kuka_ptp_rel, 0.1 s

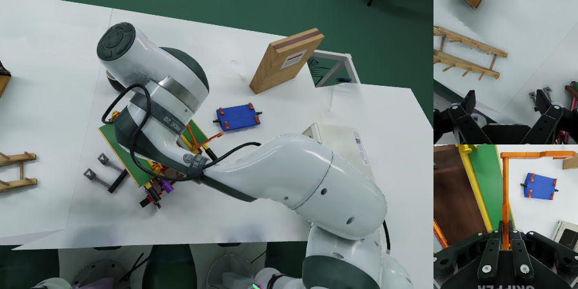R joints 16 22 39 -75 -36 85 29, 513 -2 303, 24 -33 -92, 36 -84 39, 11. L joints -7 -13 17 -106 3 93 -26, 469 520 354, 0 0 -100, 62 -78 0, 85. Camera 150 11 868, 43 -18 -89, -2 -98 19

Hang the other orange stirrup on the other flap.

R: PTP_REL {A1 1.06, A2 0.69, A3 0.00, A4 0.75, A5 -0.58, A6 -0.44, A7 -0.22}
R: GRIP(0.0)
